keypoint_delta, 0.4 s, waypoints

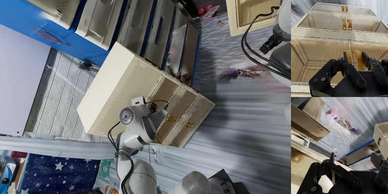R 3 686 438, -24 88 40, -88 -2 -48, 88. L -645 762 317, -34 89 31, -68 -1 -73, 42. Camera 1373, -63 67 39, 73 68 0

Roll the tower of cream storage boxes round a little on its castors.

R495499497510497502507504507 L500500497485501484518500519
